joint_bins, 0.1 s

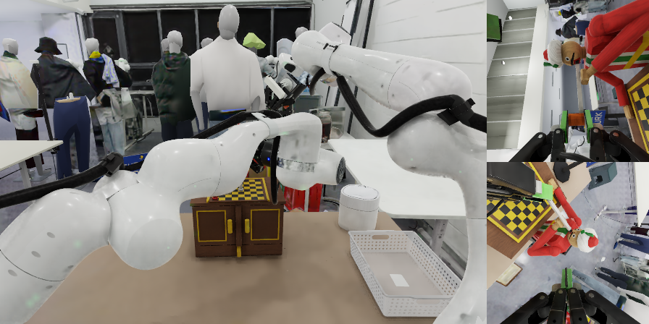R joints -2 28 28 -57 15 114 -126, 730 -98 430, 31 58 -76, 46 61 65, 1. L joints -58 49 7 -54 82 81 -11, 641 -7 344, 68 74 -2, -1 -1 -100, 23. Camera -309 -22 623, 94 0 -33, 0 -100 -1

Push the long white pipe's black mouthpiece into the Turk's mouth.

128 128 128 128 128 128 128 3 128 129 128 130 128 128 129 0
